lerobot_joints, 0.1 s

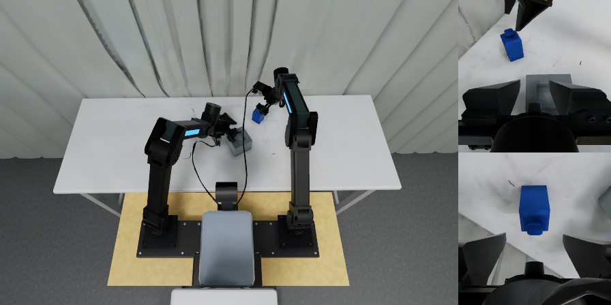R joints 3 145 128 -57 -18 -46, 549 -168 121, 24 33 -91, -79 62 1, 71. L joints -25 123 72 6 29 -154, 435 -43 120, 35 -70 -63, -89 -45 1, 46. Camera -186 -13 1081, 46 1 -89, 0 -100 -1
{"right_j1.pos": 3.0, "right_j2.pos": 144.9, "right_j3.pos": 128.5, "right_j4.pos": -57.4, "right_j5.pos": -18.3, "right_j6.pos": -45.9, "right_grip.pos": 85, "left_j1.pos": -24.8, "left_j2.pos": 123.3, "left_j3.pos": 71.8, "left_j4.pos": 5.9, "left_j5.pos": 29.2, "left_j6.pos": -153.6, "left_grip.pos": 55}

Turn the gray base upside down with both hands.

{"right_j1.pos": 3.0, "right_j2.pos": 144.9, "right_j3.pos": 128.5, "right_j4.pos": -57.5, "right_j5.pos": -18.4, "right_j6.pos": -46.1, "right_grip.pos": 85, "left_j1.pos": -24.8, "left_j2.pos": 123.3, "left_j3.pos": 71.8, "left_j4.pos": 5.9, "left_j5.pos": 29.2, "left_j6.pos": -153.6, "left_grip.pos": 55}
